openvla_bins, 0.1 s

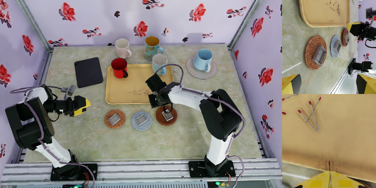R 82 37 1036, -10 16 98, 97 -22 13, 0. L -257 60 936, 85 6 52, 49 -40 -77, 68. Camera 955, 0 -51 -86

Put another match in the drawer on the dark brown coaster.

136 135 123 131 125 123 0 128 128 128 128 128 128 185
